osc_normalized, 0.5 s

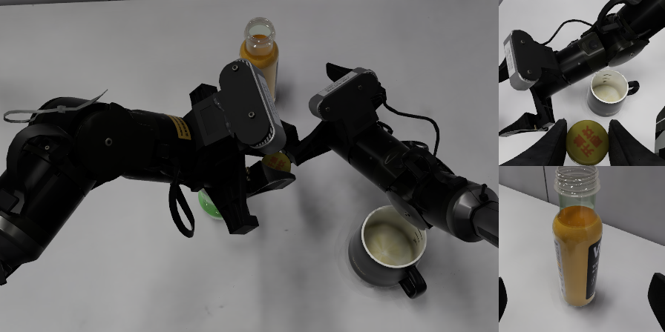R 442 -53 141, 75 54 -37, 58 -81 0, 99. L 282 -4 304, 16 -70 -70, -97 -24 1, 30. Camera 21 29 940, 38 -1 -93, -3 -100 0

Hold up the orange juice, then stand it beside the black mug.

[-0.003, 0.001, -0.002, 0.000, 0.000, 0.000, -1.00, 0.010, 0.000, 0.006, -0.005, -0.010, 0.009, 1.00]
